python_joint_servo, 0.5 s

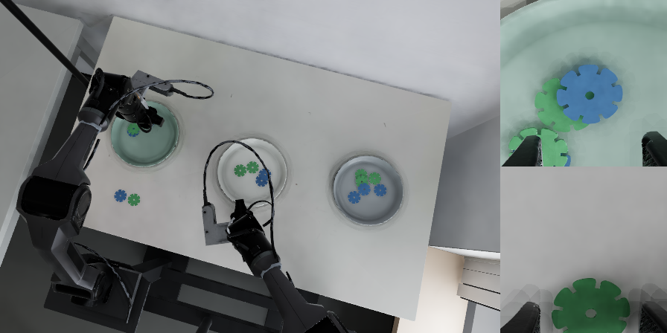R joints 51 113 -66 3 48 -65, 211 -15 17, -1 0 -100, 91 42 -1, 43. L joints 3 117 -88 -4 63 12, 402 319 52, -2 2 -100, -11 -99 -1, 43. Camera 224 -37 986, 15 6 -99, 29 -96 -1
right.servo_j([0.884, 1.964, -1.150, 0.057, 0.843, -1.140])
right.gripper.move(0.043)
left.servo_j([0.044, 2.038, -1.538, -0.075, 1.098, 0.209])
left.gripper.move(0.043)

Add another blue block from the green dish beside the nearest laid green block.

right.servo_j([0.883, 1.924, -1.182, 0.049, 0.909, -1.123])
left.servo_j([0.010, 2.109, -1.512, -0.041, 0.980, 0.165])
